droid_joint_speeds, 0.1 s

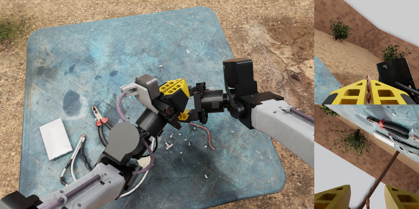R joints 1 94 51 -7 -62 98, 353 -92 160, 28 90 -34, -83 5 -55, 35. L joints -43 103 46 71 7 -34, 349 -103 264, 62 -75 22, -73 -45 52, 2. Camera 99 3 698, 44 -9 -90, -20 -98 0

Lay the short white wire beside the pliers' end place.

[0.05, -0.01, -0.04, 0.30, -0.67, 0.22, 0.63, 0.00, 0.00, 0.00, 0.00, 0.00, 0.00, 1.00]
